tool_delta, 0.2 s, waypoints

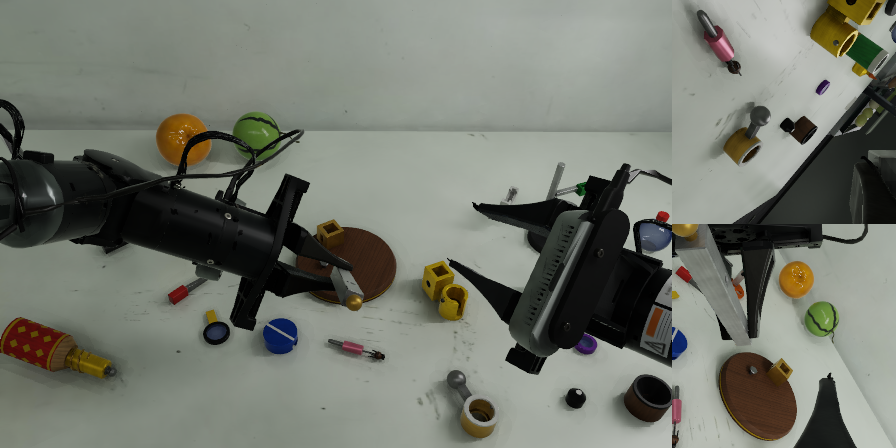R 118 311 323, -67 22 71, 41 -69 60, 43. L 3 404 374, 85 51 11, 36 -72 60, 14. Camera 527, 1 67 74, 100 -1 0

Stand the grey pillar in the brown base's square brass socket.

R518478528510514490499 L507532483489504491486
